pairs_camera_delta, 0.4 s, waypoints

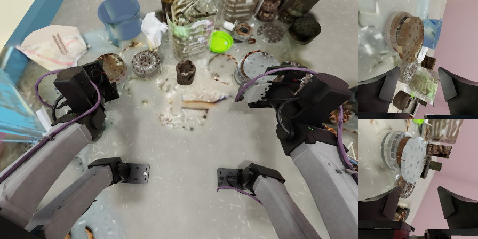R 320 -136 449, 0 -74 67, 3 -67 -74, 87. L -270 -168 499, -35 -66 66, -13 -66 -74, 87. Camera 549, -3 -30 -95

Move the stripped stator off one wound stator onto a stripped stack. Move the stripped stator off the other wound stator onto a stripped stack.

R: position x=+5 y=-16 z=+15 rotation rx=+5.6 ry=+4.9 rz=-4.0 | L: position x=-10 y=-15 z=+21 rotation rx=+7.8 ry=+1.4 rz=-3.1
